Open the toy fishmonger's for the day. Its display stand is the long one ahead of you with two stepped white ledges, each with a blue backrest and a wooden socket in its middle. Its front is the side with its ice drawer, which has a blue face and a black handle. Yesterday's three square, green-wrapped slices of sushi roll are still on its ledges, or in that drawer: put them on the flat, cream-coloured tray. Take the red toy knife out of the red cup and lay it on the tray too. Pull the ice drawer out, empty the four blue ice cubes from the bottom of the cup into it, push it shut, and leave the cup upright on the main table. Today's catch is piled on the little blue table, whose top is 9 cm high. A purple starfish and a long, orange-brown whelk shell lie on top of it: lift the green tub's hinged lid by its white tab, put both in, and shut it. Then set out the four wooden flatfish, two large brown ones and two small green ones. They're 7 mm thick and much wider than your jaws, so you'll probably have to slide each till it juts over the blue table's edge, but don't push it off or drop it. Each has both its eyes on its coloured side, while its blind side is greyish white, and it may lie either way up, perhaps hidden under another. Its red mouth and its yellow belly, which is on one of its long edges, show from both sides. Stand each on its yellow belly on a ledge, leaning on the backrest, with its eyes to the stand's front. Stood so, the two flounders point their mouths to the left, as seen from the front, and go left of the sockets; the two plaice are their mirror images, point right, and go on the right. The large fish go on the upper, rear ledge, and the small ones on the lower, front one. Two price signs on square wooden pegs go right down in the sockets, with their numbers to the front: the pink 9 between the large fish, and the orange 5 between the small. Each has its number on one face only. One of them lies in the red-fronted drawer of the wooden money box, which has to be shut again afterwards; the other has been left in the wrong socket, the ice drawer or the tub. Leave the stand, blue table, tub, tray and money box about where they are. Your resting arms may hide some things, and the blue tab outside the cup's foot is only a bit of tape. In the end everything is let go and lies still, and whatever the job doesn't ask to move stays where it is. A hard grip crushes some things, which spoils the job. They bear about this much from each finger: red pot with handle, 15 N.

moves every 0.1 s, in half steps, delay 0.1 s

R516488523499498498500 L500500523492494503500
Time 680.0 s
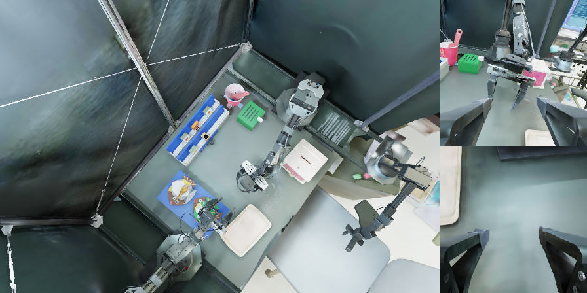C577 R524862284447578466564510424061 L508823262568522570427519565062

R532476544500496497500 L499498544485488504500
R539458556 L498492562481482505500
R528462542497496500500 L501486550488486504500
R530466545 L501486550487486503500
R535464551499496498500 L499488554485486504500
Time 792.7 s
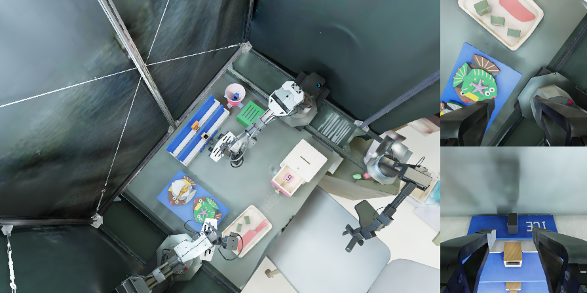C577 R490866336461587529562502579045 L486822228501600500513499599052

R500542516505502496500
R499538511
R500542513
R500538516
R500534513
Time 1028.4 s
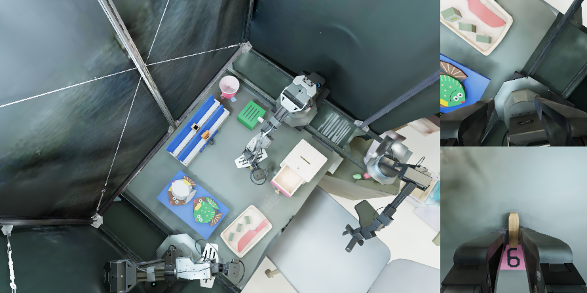C577 R536875310505598483593502535012 L487821205500600500514500599052

R504510492
R506518498500500497490
R507520499
R508520504
R507522502
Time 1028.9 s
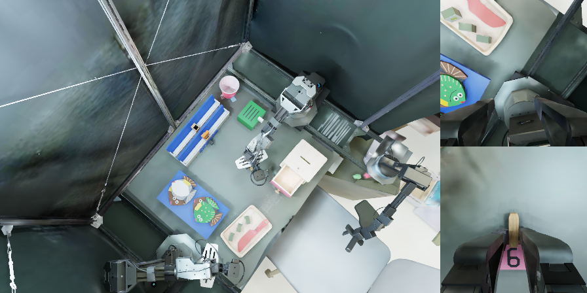C577 R536876309504598482594502535012 L487821205500600500514500599052

R506524501
R504522502
R500500500500500500490
hold
hold
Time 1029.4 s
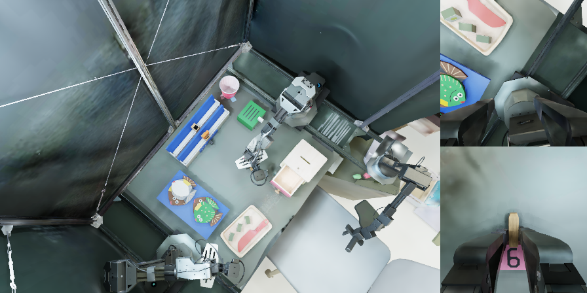C577 R537877309504598481594503535012 L487821205500600500514500599052

hold
R500502500500500500514
R500502500500500500505
hold
hold
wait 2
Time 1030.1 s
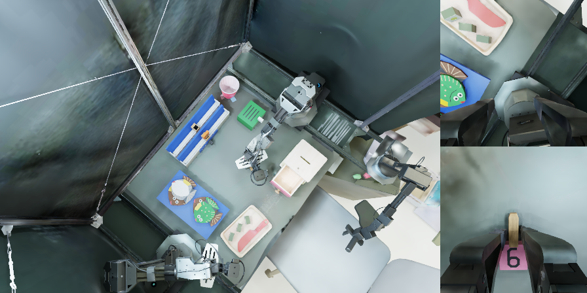C577 R536877309504598481594503535016 L487821205500600500514500599052

hold
R500500500500500500513
R501502502500500500513
R501502502500500500508
hold
hold
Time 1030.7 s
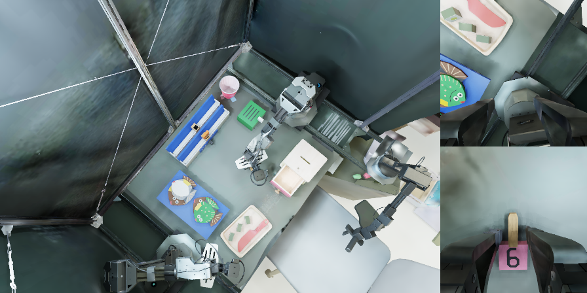C577 R536877309504598481594503535028 L487821205500600500514500599052

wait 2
R494458502
R487416503498502501500
R496384488501508502495
R502372470504516505495
R515402455511526501491
R528430442516530498494
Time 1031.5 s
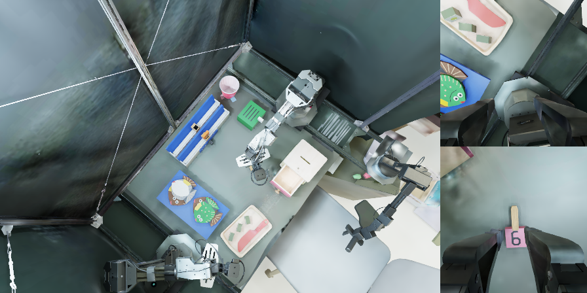C577 R538861308504599485596500527023 L487821205500600500514500599052

R530448438519534498491
R529460439520536497494
R530468438519536498493
R529472439519536498495
R530476438519538498500
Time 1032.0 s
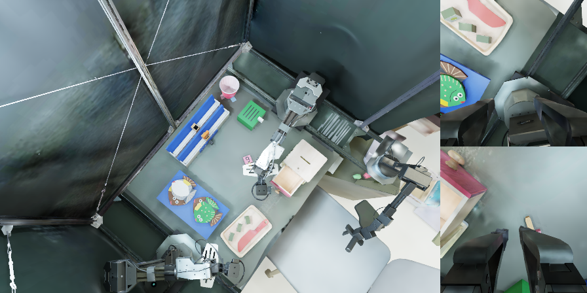C577 R545852297506600500600494498011 L487821205500600500514500599052

R530480438519538498500
R532484437518536496500
R534486437516536495500
R534490437516538495500
R536492439518538496500
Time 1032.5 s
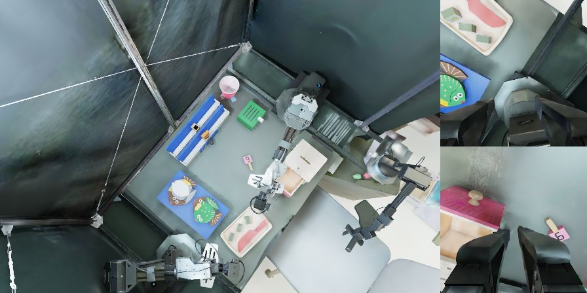C577 R552850287511599512595493469009 L487821205500600500514500599052

R537502437518536496500
R537506437518536496500
R522502457509522498500
R517508466504516499500
R512512470503514500500
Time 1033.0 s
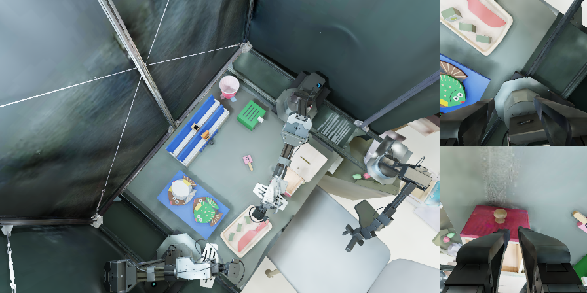C577 R559853276520595524582497443009 L487821205500600500514500599052

R513516472504514499500
R513510474503512500500
R511506476501508502500
R510504477498506501500
R508502478498506501500
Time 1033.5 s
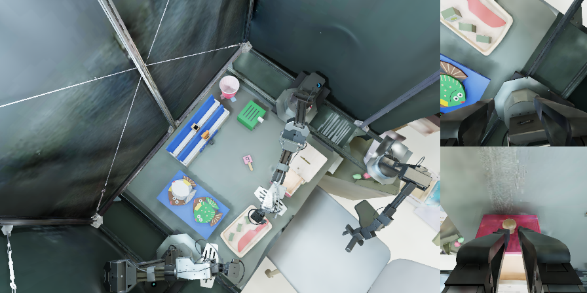C577 R562858272524593526576499435009 L487821205500600500514500599052

R505496483
R501496489498502501500
R499498493
R498500494498502501500
R498496494
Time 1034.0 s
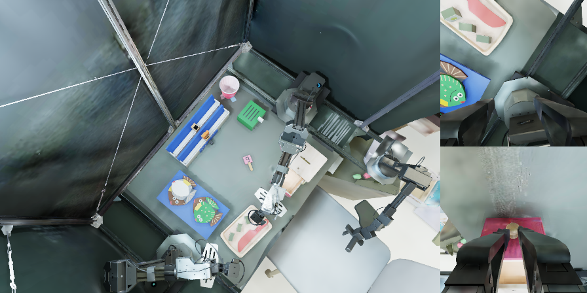C577 R562860271525593527574499433009 L487821205500600500514500599052

R499496496
R499494496
R499492496
R499492496
R499494496
R499494496
R499492496
R496492495
R499494496
R498494494
R499494496
R498494494
R498496494
R498496494
R499494496
R499494496
R499498498
R499496496
R498496497
R499494496
R499496498
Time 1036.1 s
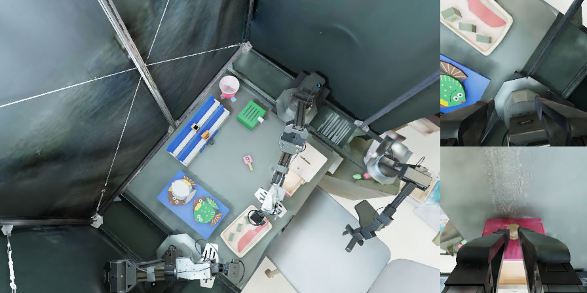C577 R562860271525593527574499433009 L487821205500600500514500599052

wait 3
R501526502
R502556503501498502500
R511554511
R522538518500498500500
R535520531
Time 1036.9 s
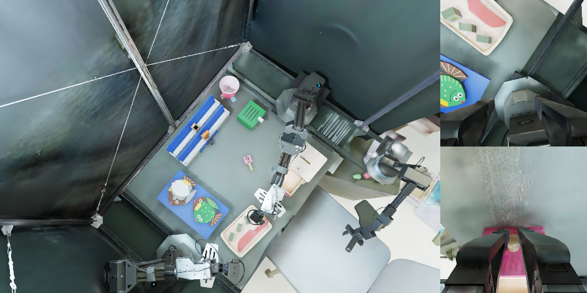C577 R563867272525593527573500432009 L487821205500600500514500599052

R543496538
R546486543
R549486546
R549488546
R547488547
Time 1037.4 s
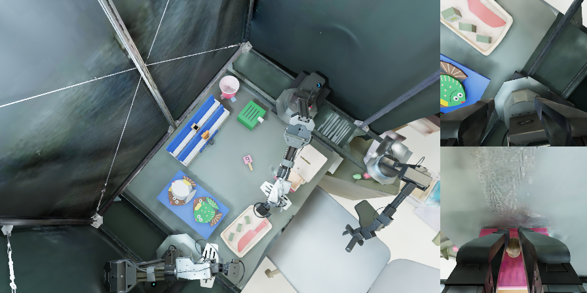C577 R569869279524593526574500432009 L487821205500600500514500599052

R544490547
R543490542502498499500
R534492534
R528492529
R525494526
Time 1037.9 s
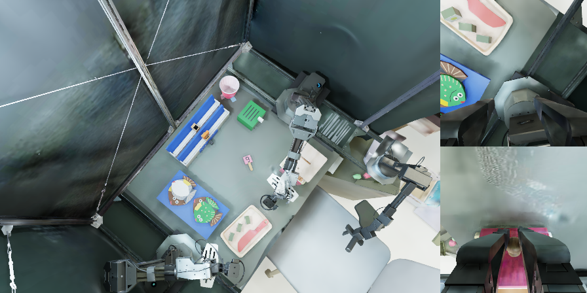C577 R578868288524593527574500433009 L487821205500600500514500599052

R523494523
R519496518
R517496515
R518496516
R519496518
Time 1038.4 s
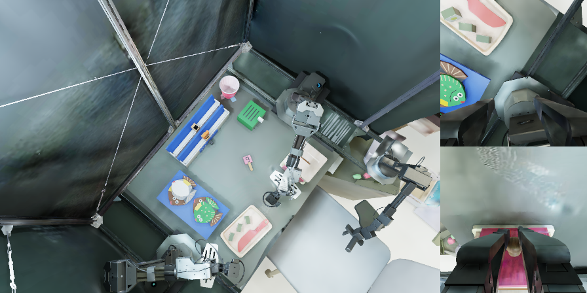C577 R581867291524593526574500433009 L487821205500600500514500599052

R515496516
R510498510
R504500505
R504500505
R502500506
R504498505
R502500506
R502498506
R504498505
R504498505
R502498503
R502500506
R504500505
R504500505
R504500505
R504500505
R504500505
R504500505
R502500506
R504498505
R504500505
R504500505
R504500505
R504500505
R504500505
R502498503
R504500505
R504500505
R486492488
R471486472
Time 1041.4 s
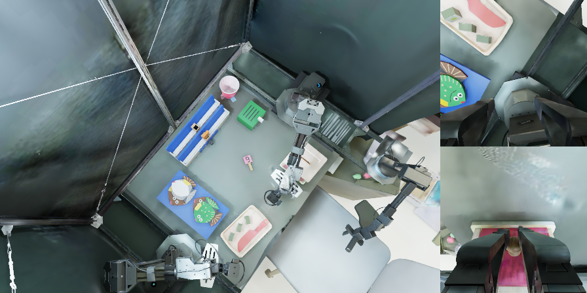C577 R582867293524593527574500433009 L487821205500600500514500599052

R458460472496496501500
R452440484490494503500
R447448511479484506513
R445460528471476508513
R444480542469472509518
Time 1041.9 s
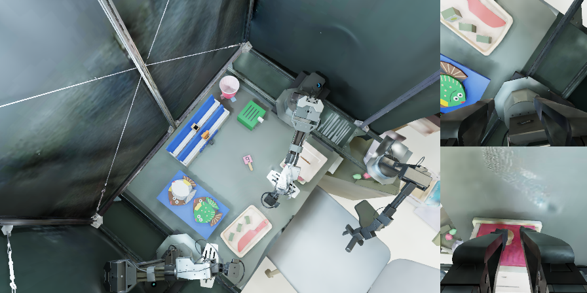C577 R574858291521595521579496439017 L487821205500600500514500599052

R443490545471472508511
R445496543469472506515
R448498541468472505510
R447502542469474506515
R448502541469474506510
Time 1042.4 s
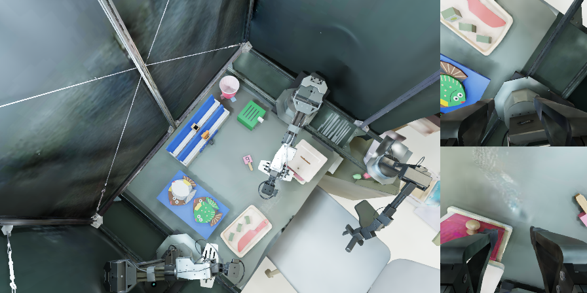C577 R563855299514599501592488462041 L487821205500600500514500599052

R448506544469474506510
R448508546469474506506
R448510544469474506505
R449514545471476505500
R451516544470476504500
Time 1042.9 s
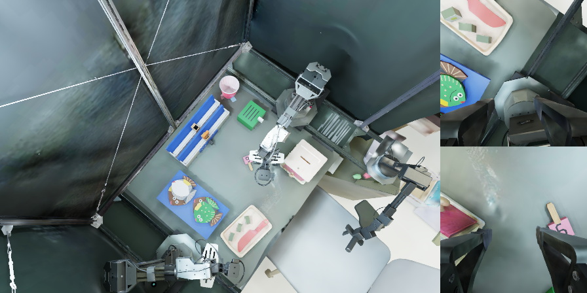C577 R552855308510597480599487489055 L487821205500600500514500599052

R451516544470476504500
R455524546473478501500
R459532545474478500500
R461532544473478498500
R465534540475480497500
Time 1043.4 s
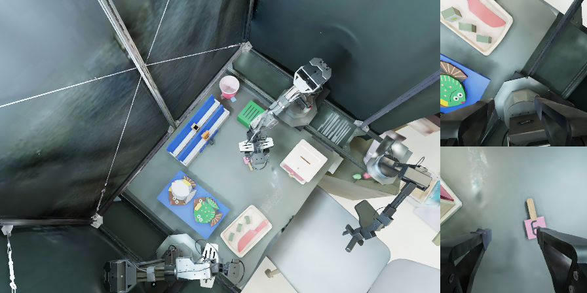C577 R542858318512591461599493515055 L487821205500600500514500599052

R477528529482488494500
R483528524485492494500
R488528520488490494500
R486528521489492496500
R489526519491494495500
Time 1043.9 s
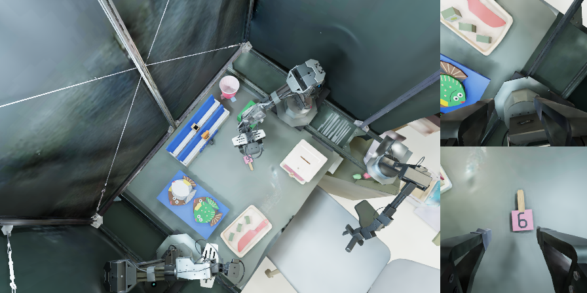C577 R536861323517585450596498529055 L487821205500600500514500599052

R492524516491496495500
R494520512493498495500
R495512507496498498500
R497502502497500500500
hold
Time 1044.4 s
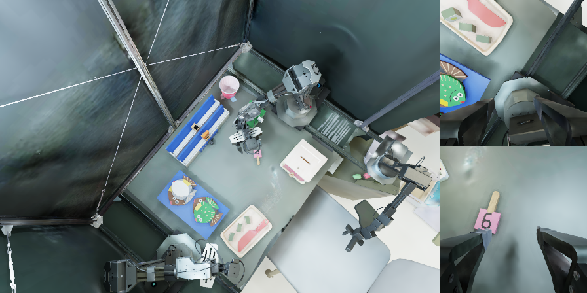C577 R533862325518582446594501533055 L487821205500600500514500599052

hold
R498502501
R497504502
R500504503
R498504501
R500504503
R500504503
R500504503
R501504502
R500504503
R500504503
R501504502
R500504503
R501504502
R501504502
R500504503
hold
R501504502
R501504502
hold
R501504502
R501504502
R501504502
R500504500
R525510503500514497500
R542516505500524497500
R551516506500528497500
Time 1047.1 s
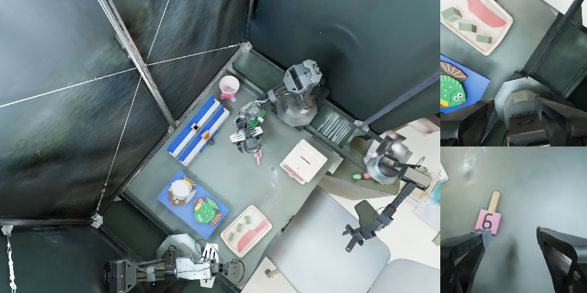C577 R535863326515582445596502528055 L487821205500600500514500599052

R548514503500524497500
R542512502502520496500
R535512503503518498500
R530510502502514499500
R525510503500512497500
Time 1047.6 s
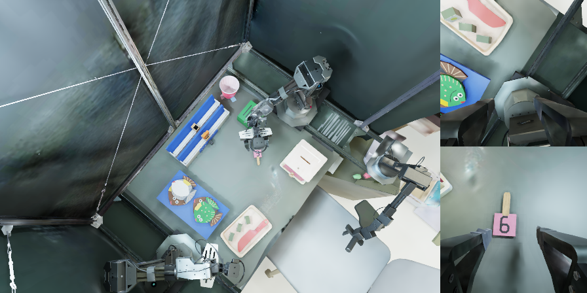C577 R542865327506582443599501512055 L487821205500600500514500599052

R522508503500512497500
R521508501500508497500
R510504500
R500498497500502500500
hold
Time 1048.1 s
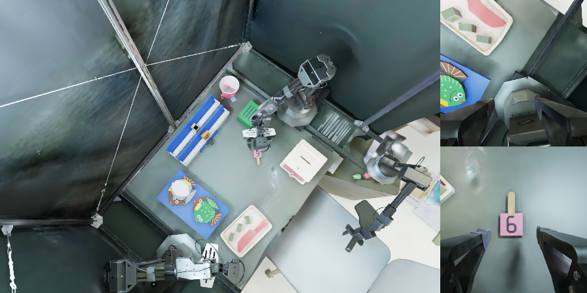C577 R545865328502582443600502505055 L487821205500600500514500599052

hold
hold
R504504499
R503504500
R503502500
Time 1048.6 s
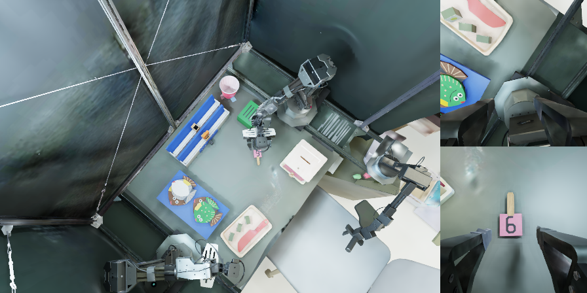C577 R545865327501582443600502505055 L487821205500600500514500599052

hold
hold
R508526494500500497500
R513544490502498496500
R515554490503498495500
